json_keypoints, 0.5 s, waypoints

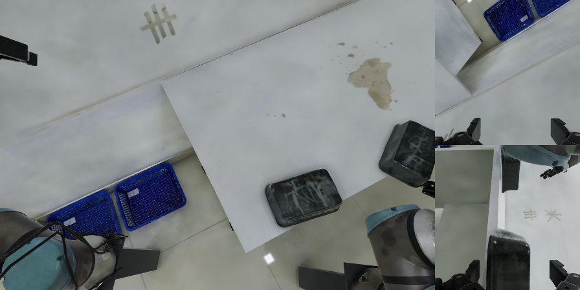R 321 -494 25, 45 89 0, 0 0 100, 88. L 369 455 310, 47 -1 -88, 0 100 -2, 87. Camera 71 14 657, 40 7 -91, 11 -99 -3
{"right": {"points": [267.2, -601.8, 25.1, 320.8, -494.4, -28.7, 321.1, -494.6, 78.9]}, "left": {"points": [312.4, 456.9, 415.8, 368.8, 508.9, 309.0, 368.7, 401.5, 310.6]}}

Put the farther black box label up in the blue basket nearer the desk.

{"right": {"points": [272.6, -590.6, 24.3, 326.3, -483.2, -29.3, 326.4, -483.4, 78.3]}}
